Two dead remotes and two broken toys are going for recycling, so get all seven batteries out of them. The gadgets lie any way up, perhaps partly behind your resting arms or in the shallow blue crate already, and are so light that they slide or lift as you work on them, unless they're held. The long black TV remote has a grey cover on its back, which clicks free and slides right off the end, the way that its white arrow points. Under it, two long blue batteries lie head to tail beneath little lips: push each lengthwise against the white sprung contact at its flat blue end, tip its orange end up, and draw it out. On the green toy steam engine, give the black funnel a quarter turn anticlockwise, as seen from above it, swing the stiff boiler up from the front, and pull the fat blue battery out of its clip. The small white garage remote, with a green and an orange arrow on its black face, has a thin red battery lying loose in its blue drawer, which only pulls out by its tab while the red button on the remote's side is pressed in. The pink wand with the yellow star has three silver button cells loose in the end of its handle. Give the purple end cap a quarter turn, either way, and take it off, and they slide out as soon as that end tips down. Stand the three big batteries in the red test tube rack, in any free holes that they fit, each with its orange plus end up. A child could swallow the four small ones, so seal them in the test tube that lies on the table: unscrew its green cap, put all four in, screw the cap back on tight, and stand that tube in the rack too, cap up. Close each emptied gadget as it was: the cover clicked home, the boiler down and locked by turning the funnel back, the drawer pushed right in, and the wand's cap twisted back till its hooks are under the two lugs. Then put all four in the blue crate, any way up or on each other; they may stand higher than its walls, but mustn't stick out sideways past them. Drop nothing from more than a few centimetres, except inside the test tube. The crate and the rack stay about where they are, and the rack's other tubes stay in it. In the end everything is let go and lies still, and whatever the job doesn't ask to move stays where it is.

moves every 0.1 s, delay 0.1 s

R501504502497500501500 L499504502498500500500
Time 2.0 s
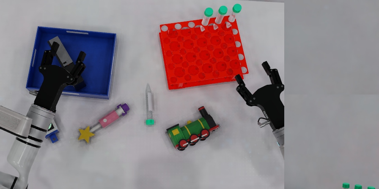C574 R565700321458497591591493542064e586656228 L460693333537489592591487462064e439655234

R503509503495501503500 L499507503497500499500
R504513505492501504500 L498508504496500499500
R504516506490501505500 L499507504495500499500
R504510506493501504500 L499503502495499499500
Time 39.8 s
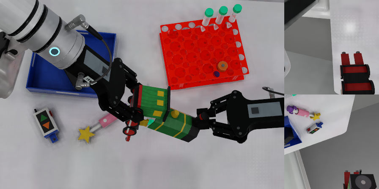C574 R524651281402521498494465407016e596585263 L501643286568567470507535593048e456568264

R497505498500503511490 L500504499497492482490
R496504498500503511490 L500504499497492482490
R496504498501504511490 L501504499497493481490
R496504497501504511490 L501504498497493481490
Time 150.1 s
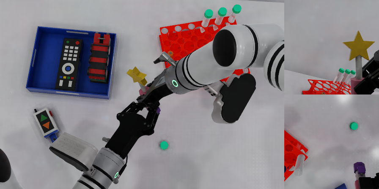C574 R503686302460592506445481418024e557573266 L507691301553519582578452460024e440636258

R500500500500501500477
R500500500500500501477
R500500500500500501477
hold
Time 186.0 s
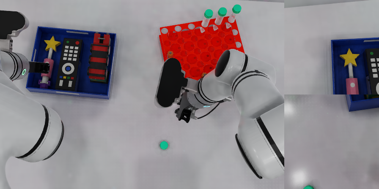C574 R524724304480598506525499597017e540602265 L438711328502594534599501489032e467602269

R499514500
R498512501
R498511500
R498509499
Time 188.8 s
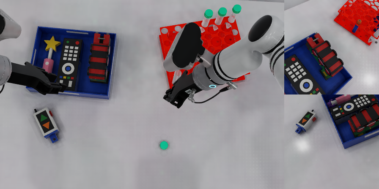C574 R517701310457590500551524583008e550594269 L457689310553584509563467430032e447594271

R507488532502521482493 L504496497500502498500
R509501524506516477493
R508507513505509482493
R502505508504503489493
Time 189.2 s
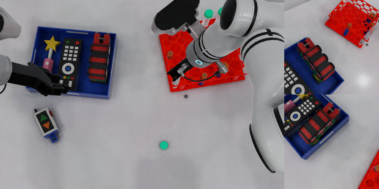C574 R521700321484598512575505566008e541592265 L459688309555583508561466429032e446593271

R502503504502501495493
R498500502
R499499501
R499498501
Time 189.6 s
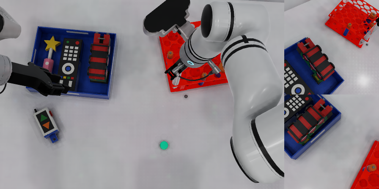C574 R522701321488598513576500565008e537594264 L459688309555583508561466429032e446593271

R498498501
R498499501
hold
hold
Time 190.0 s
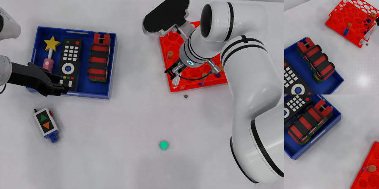C574 R522700322488598514576500565008e537594264 L458688309555583508562466429032e446593271

hold
R499501500
R499502500
R500505499500501499493
R500508499
R501507499
R502505500
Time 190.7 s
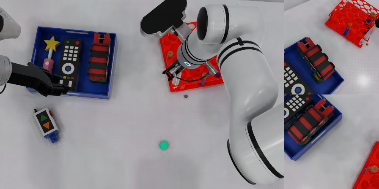C574 R521702321489598514576500565008e537595264 L458688309555583508562466429032e446593271

R502503500499500500514
R502502500499500500509
R503501500500500499506
R502501500
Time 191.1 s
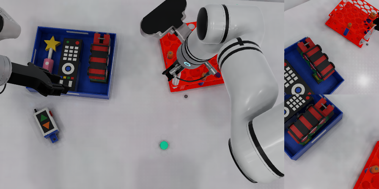C574 R521703321489598513576500565016e537596264 L458688309555583508562466429032e446593271

hold
hold
hold
hold
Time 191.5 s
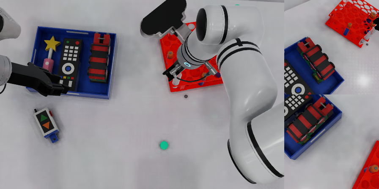C574 R521703322489598513576500565016e537596264 L458688309555583508562466429032e446593271

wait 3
R501495499
R501489499
R501475499
R500465497
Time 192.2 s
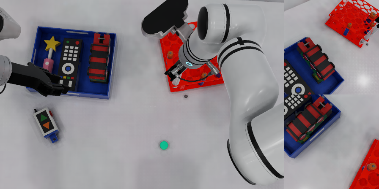C574 R523699321490599513576499565016e536593263 L458688309555583508562466429032e446593271

R499475499
R498490501
hold
hold
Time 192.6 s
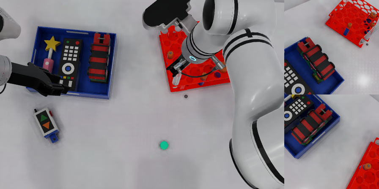C574 R523693321490599514576499565016e536588262 L458688309555583508562466429032e446593271

hold
R501503496497500503500
R504507493495500504500
R512518488491503507500
R516527483489504509500
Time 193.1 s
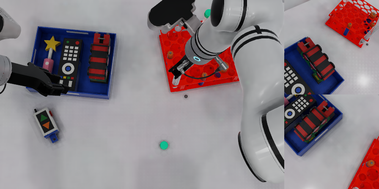C574 R524696318484598507576508564016e539590264 L458688309555583508562466429032e446593271

R521540481493513505500
R518547482497521500500
R509544487504524495500
R502539495510525491500
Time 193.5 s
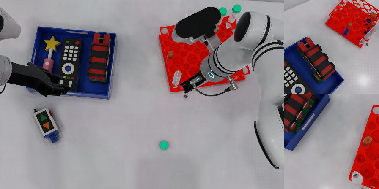C574 R531713312484598508590511542016e541596266 L458688309555583508562466429032e446593271

R497524498509517492500
R496513499506508495500
R498504502504504498500
hold
